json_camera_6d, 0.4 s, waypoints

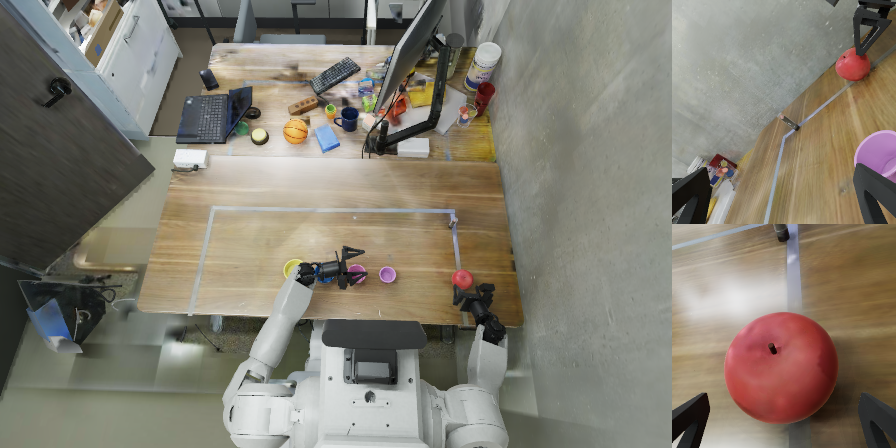R 492 242 1366, -11 -58 81, 97 11 22, 89. L 97 139 1297, 98 -19 5, 14 88 46, 88. Camera 1414, -1 -39 -92
{"right": {"position": [0.492, 0.242, 1.366], "rotation": [0.218, -0.809, -0.546, 0.969, 0.115, 0.217], "gripper": 0.089}, "left": {"position": [0.097, 0.139, 1.297], "rotation": [0.132, 0.440, -0.888, 0.142, 0.878, 0.456], "gripper": 0.088}}

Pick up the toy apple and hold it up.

{"right": {"position": [0.490, 0.214, 1.397], "rotation": [0.212, -0.809, -0.548, 0.971, 0.109, 0.213], "gripper": 0.088}, "left": {"position": [0.097, 0.139, 1.297], "rotation": [0.132, 0.440, -0.888, 0.142, 0.878, 0.456], "gripper": 0.090}}
